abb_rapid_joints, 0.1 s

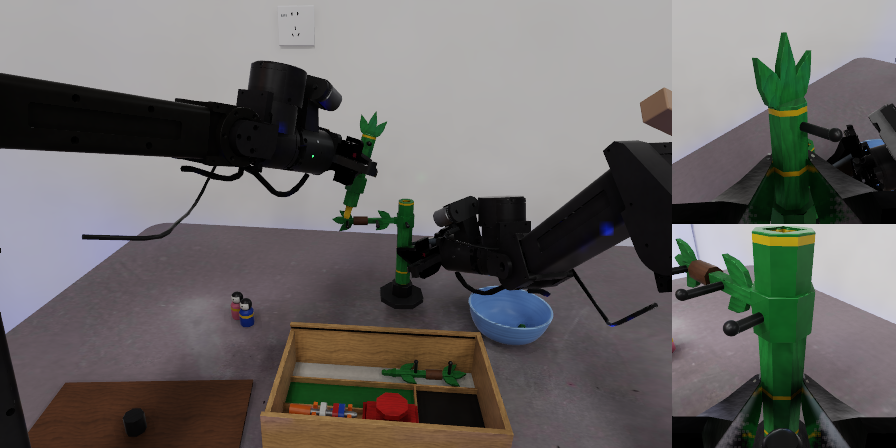R joints 18 122 78 29 -34 -10, 524 -30 143, 58 78 -25, 80 -60 0, 24. L joints -28 92 80 -3 8 9, 453 47 312, 78 -55 -29, -60 -80 -9, 20. Camera -195 -17 478, 92 14 -38, 15 -99 0
T_ROB_R: MoveAbsJ [18.4,121.8,77.8,28.7,-34.2,-10.0], vmax, fine, tool0;
T_ROB_R: g_MoveTo 23.9;
T_ROB_L: MoveAbsJ [-27.7,92.2,80.1,-3.4,7.6,8.6], vmax, fine, tool0;
T_ROB_L: g_MoveTo 19.6;

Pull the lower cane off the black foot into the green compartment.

T_ROB_R: MoveAbsJ [16.9,121.0,78.3,25.2,-39.1,-12.4], vmax, fine, tool0;
T_ROB_R: g_MoveTo 13.7;
T_ROB_L: MoveAbsJ [-28.6,85.7,75.1,-18.6,6.7,16.6], vmax, fine, tool0;
T_ROB_L: g_MoveTo 7.1;
